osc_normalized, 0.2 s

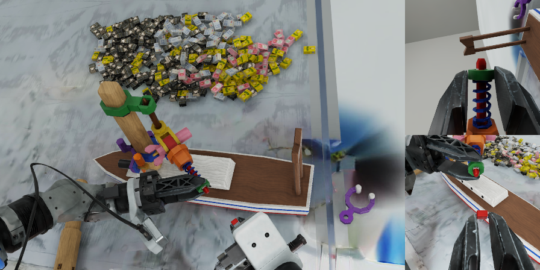R 217 -97 150, 71 63 -32, 66 -75 2, 9. L 281 -30 149, 24 -97 -6, 15 9 -98, 21. Camera 0 -198 717, 53 25 -81, 14 -97 -21

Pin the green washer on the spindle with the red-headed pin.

[0.000, 0.000, 0.000, 0.000, 0.000, 0.000, 1.00, 0.011, 0.012, 0.003, 0.000, 0.000, 0.000, 1.00]
